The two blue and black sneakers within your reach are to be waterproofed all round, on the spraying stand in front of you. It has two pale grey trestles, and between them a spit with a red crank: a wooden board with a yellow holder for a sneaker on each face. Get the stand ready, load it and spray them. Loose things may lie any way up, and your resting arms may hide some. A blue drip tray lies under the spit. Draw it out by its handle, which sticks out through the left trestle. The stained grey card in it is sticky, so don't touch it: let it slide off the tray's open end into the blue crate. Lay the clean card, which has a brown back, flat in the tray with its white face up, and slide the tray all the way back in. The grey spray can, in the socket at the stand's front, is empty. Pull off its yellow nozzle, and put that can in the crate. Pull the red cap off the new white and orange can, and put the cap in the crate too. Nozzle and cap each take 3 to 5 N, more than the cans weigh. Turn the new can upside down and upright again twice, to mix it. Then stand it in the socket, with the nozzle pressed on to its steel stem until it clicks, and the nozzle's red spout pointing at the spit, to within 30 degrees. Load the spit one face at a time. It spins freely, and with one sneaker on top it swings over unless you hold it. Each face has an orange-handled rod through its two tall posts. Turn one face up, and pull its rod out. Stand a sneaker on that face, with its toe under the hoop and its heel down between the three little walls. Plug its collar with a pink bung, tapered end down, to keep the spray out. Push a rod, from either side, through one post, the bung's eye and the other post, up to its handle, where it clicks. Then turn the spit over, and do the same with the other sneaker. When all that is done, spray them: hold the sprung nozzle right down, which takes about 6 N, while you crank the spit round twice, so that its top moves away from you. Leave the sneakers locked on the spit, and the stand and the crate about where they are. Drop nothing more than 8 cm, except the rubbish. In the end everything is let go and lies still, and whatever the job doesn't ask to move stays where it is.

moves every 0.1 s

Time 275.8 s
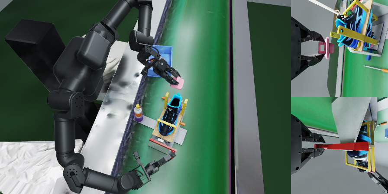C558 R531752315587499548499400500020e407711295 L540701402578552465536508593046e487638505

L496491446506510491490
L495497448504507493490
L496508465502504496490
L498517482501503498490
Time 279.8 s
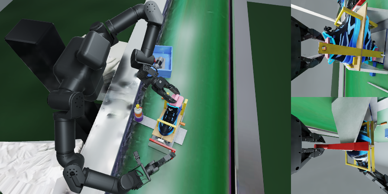C558 R531752315587499548499400500020e407711295 L539716383578544455545511589055e501648485

hold
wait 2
L493490505
L486481509
L483472516496497504500
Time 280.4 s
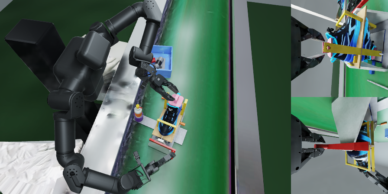C558 R531752315587499548499400500020e407711295 L535711386578545456544512589055e498646490

L485467523493495507500
L506475531485489513485
L525486536479484520485
L531499540476481523488
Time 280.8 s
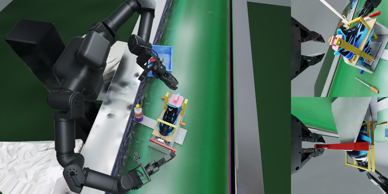C558 R531752315587499548499400500020e407711295 L537705398574553458526535590044e490646505

L529503539476480521500
L521520539476479523500
L515528536476478523500
L508539535478478523500
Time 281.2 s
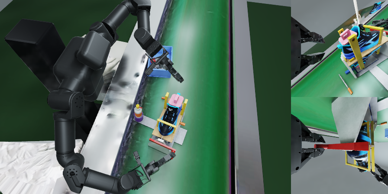C558 R531752315587499548499400500020e407711295 L547714414565564459477568570040e479657519

L504544533478479522500
L501548533479479522500
L500549533480478522500
L500548532480478522500
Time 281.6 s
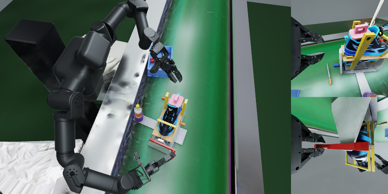C558 R531752315587499548499400500020e407711295 L547733426555571456438570534040e472665525

L501549533479478521500
L500548532479478521500
L498550532480477522500
L496547526483473521500
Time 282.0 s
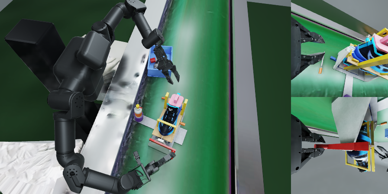C558 R531752315587499548499400500020e407711295 L546752438549572451414550489040e467668528

L492547522486471521500
L485543510489470519500
L483540505492468518500
L477536496495468518500
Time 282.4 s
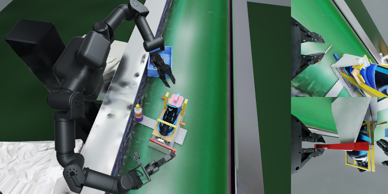C558 R531752315587499548499400500020e407711295 L541769443549579463421521442040e472671525

L477532493497467517500
L475529487499468517500
L475529487500467517500
L476526486500470515500
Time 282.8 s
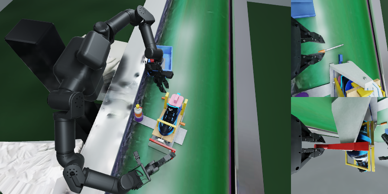C558 R531752315587499548499400500020e407711295 L531780439541590485456505410040e481677516

L477525488499472514500
L483519490499479511500
L488513493500486508500
L495506496500493503500
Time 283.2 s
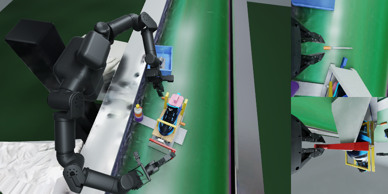C558 R531752315587499548499400500020e407711295 L525787436531595494483500402040e486682511

L499502497
hold
hold
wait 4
L503510500
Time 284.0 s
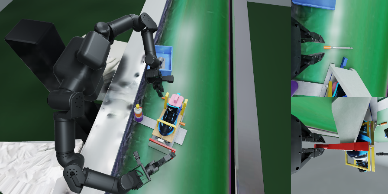C558 R531752315587499548499400500020e407711295 L525787435531595494483500401040e486683510

L506520500
L503516501
L502514502
L504515500
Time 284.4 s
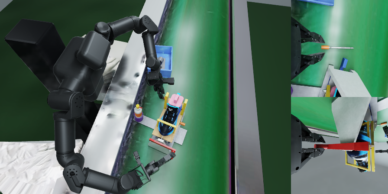C558 R531752315587499548499400500020e407711295 L527793435531595494483500401040e487685507

L504516501501500501500
L503513501
L501508501
L500508501
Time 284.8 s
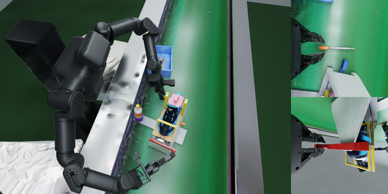C558 R531752315587499548499400500020e407711295 L528798435531595495483500401040e488687505

L501507500
L501507501
L501506501
L501506501
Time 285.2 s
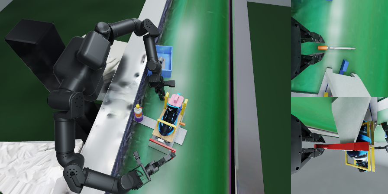C558 R531752315587499548499400500020e407711295 L529800435531595495483500401040e489688504

L501506500
L501505500
L500503501500500500460
L500502501500500500460
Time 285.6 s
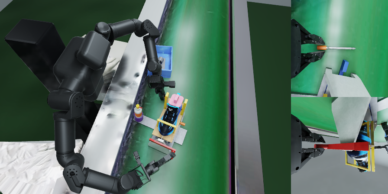C558 R531752315587499548499400500020e407711295 L529801435531595495483500401023e489688503

L499502501500500501471
L499501501500500501483
L499501501500500500483
L499501501500500500483
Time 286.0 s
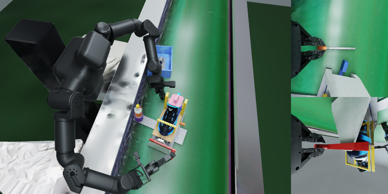C558 R531752315587499548499400500020e407711295 L530801435531595495483500401018e489688503

hold
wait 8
L499489501
L499477501
L500462498497501500490
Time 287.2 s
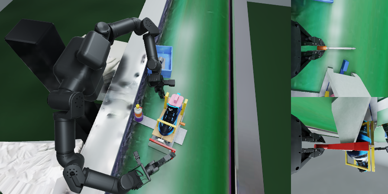C558 R531752315587499548499400500020e407711295 L528796436529595495483500402018e488685506

L498454496495501500490
L489450496490501502490
L480449493484502503490
L476449494482502504490
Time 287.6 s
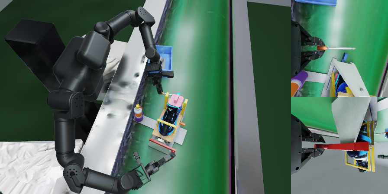C558 R531752315587499548499400500020e407711295 L520778434524595478481482403018e479677518

L474450493481502504490
L474450492479503504490
L472452492479503505490
L473452490478503505490
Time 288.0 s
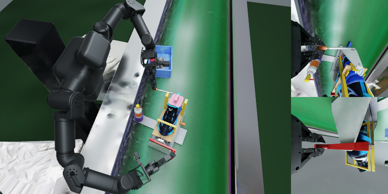C558 R531752315587499548499400500020e407711295 L507758430514585449480452415018e463670530

L472453487476503505490
L472455487474503506490
L470456486473503507490
L470458485472503508490
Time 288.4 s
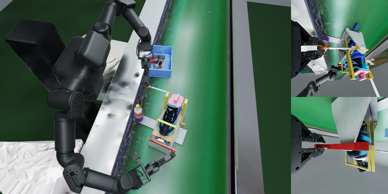C558 R531752315587499548499400500020e407711295 L494739424502559419483421441018e449667535

L468459484471504508490
L469461484471504508490
L470462483471504509490
L479472482473504508490
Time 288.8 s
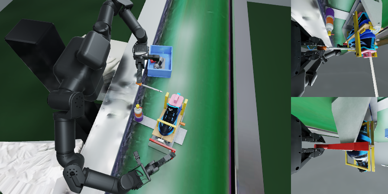C558 R531752315587499548499400500020e407711295 L481722416491518402492402482018e446668536

L488480480475504507490
L503493483486503505490
L515501486495501502490
L515500493
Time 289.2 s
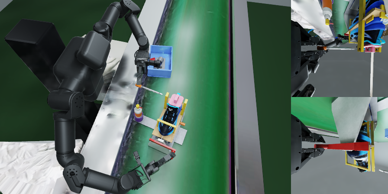C558 R531752315587499548499400500020e407711295 L482718410488499401498400501018e456671533

L506500498
L502499500
L502499500
L502499500
L502499499
L502499499
L502499500
L502499500
L502499500
L502499500
L502499500
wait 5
L506499496500498501490
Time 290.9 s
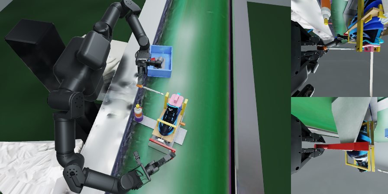C558 R531752315587499548499400500020e407711295 L483718409489499401498400501018e458671532

L513498492500497502490
L519498490
L524499489
L529500486501499500490
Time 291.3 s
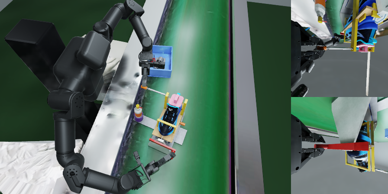C558 R531752315587499548499400500020e407711295 L490717406491498400500400502018e462671530

L532500485
L523500489
L523500489
L529500487
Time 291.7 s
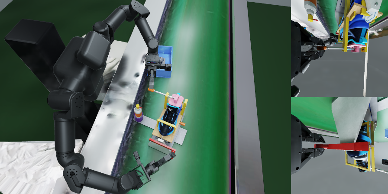C558 R531752315587499548499400500020e407711295 L502717400492499400500400501018e472672524

L523500489
L519500491
L520500490
L514500492
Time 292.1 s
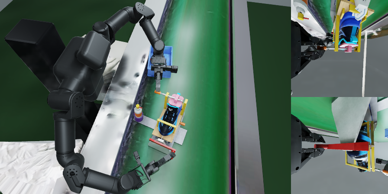C558 R531752315587499548499400500020e407711295 L511717396492499400500400501018e479672519

L510500495
L511500495
L508500495
L508500496
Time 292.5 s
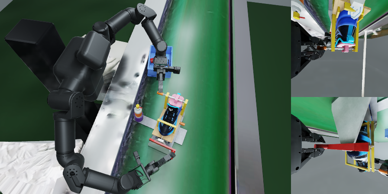C558 R530752315588500548500400500020e407711295 L514717394491499400500400501018e482672516

L509500496
L510500495
R501498499 L508501496
R502497499 L508502496
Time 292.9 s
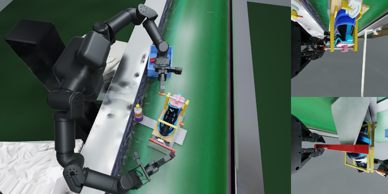C558 R530753314588500548500400500020e407711295 L516716393491498400501400501018e484672515

R502496499 L508503496
R502496499 L508503496
R502497499 L507503497
R502497499 L507503497
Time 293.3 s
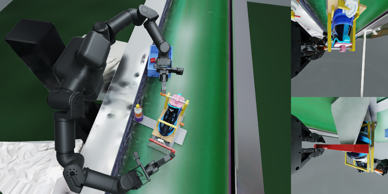C558 R530753314588500548500400500020e407711295 L518716392491499400500400501018e486672513

R502497499 L505502497
R502497499 L503501498
R502497499 L502502498
R502497499 L502502499
R502497499 L502502499
R502497499 L502502499
R502497499 L502502499
R502497499 L502502499
R502497500 L502502499
R501497500 L504502498
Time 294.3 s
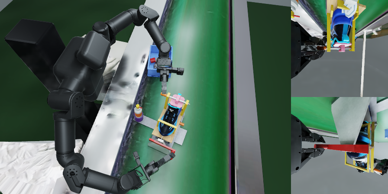C558 R530753314588500548500400500020e407711295 L519716392491499400501400501018e486672513

R501498500 L507501498
R501497500 L506501498
R501497499 L505502498
R501497500 L505502499
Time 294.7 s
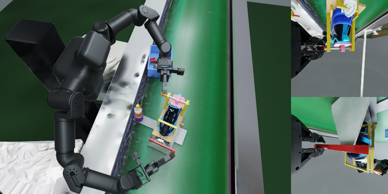C558 R530753314588500548500400500020e407711295 L519716391491498400501400501018e487672512

R501497500 L505502499
R501496500 L505502499
R501496499 L505502499
R501497500 L505502499
R501497500 L505502499
R501496500 L505502499
R501496499 L504501500501500501490
R501497500 L503500500501500503490
R501497500 L503499500
R501497500 L504500500
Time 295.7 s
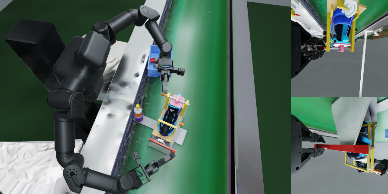C558 R530753314588500548500400500020e407711295 L520716391490499401504400501018e487672511

R501497500 L505501500
R501497500 L505501500
R501497500 L505501500
R501497500 L505501500
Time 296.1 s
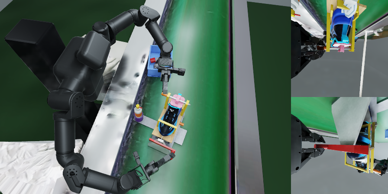C558 R530753314588501548500400500020e407711295 L520716391490499401504400501018e487672511

R501497500 L505501500
R501497500 L505501500
R501497500 L504501500
R501497500 L504501500
R501497500 L505501500
R501497500 L505501500
R501497500 L501501501
R501497500 L498501501
R501498500 L499501501501499500521
L501501501501500500521
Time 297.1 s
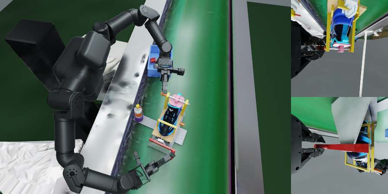C558 R530752314588499548499400500020e407711295 L519716391490499401504400500025e487672512

L501500501500500500518
R500504499 L502501501500499499507
R500504499 L501502500
R500504499 L501502500
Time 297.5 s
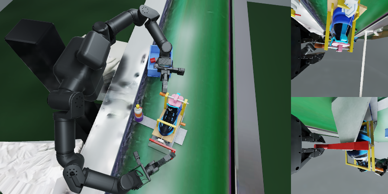C558 R530752314588499548499400500020e407711295 L519716391490499401504400501038e487672512

R500504499 L502502501
R500504499 L502502501
R500504499 L502502513
R500504499 L503502525
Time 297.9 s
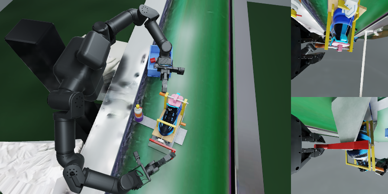C558 R531751314587499548499400500020e407711295 L519715394490499401503400501038e485672513

R499505499 L494509529503501489500
R499506499 L483515525505503478500
R499506499 L471517514506504471469
R499506499 L465518505507505466469
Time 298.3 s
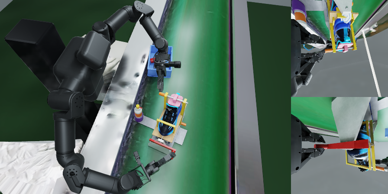C558 R531751314587499549498400500020e407711295 L512723403487511401468405494021e477671521

R499506499 L460518500507506464477
R499507499 L460520500507506465494
R499507499 L460521501507506466500
R499507499 L460520501507505465500
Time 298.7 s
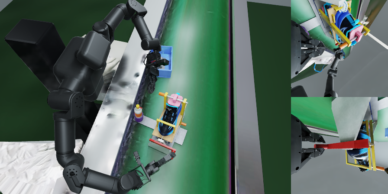C558 R531751314587498549498400500020e407711295 L498732404490529405423437490004e466671528

R499507499 L460520501507505465500
R499507499 L459519500507506466500
R499507499 L463518500506505470500
R499507499 L466515500505504474500
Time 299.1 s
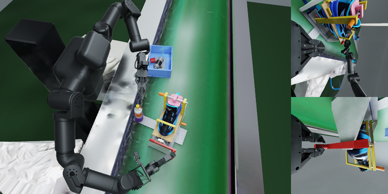C558 R531751314587498549498400500020e407711295 L484740404500541409402484493004e457672532

R499507499 L474512500503503481500
R499507499 L481507500502502488500
R499507499 L490504500501501495500
R499507499 L495500500
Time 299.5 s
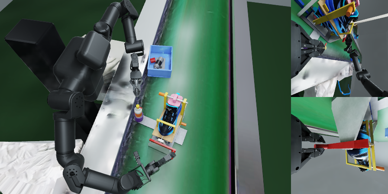C558 R531751314587498549498400500020e407711295 L478743404504543410400499495004e455672533

R499507499
R499507499
R499507499
R499507499
R499507499
R499507499
R499507499 L500503491
R499507499 L501507482
R499507499 L501510475
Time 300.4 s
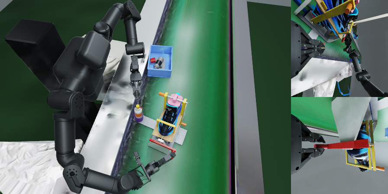C558 R531751314587498549498400500020e407711295 L478744400504542409400499495004e461674530

R499507499 L501512474
R499507499 L500514479501500499500
R499507499 L501515485
R498511499499502503490 L501515493
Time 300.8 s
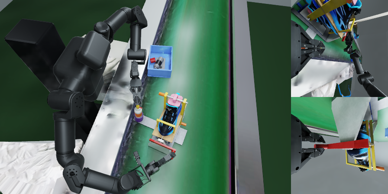C558 R531751314588499548498400500020e407711295 L478749392505543410400500495004e472678524

R498515500499502504490 L501514498
R497519500499501503490 L501514501
R497522500 L501516503
R497521500500501503490 L501514503
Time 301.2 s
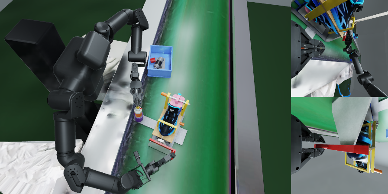C558 R531753314588499547499400500020e407712296 L478751391505541409400500495004e474680522

R496519500500501503490 L501513504
R496518500499500503490 L501512506
R495518500499500503490 L501512506503499501500
R495518501499500503490 L501512506503499501500
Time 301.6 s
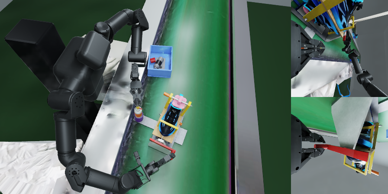C558 R531755314588499547499400500020e408712297 L478751390505540409400501495004e474680522

R495518501499500503490 L501512506503499501500
R495519501499500503490 L501512506503499501500
R495517501499500503490 L501512506503499501500
R495515500499500504490 L501512506503499501500
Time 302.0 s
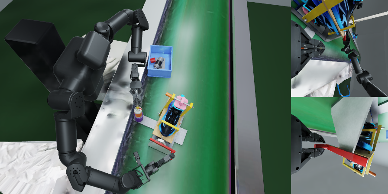C558 R530757315588499547499400500020e409713297 L478751390504540408400500495004e474680522

R495514500499500503490 L502512506503499501500
R496513500499500503490 L502512506503499500500
R496514500499500503490 L501512506503500500500
R496514500499500503490 L501512506503500501500
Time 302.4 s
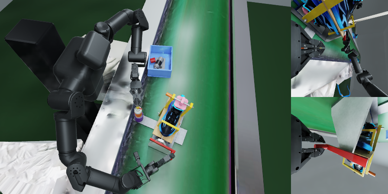C558 R530757315588499547499400500020e409713297 L478751390504540408400501496004e474680522

R496513500499500503490 L502512506503499501500
R496512500499500503490 L502512506503499501500
R496512500499501503490 L502512506503499501500
R491520502499500504490 L501512506503499501500
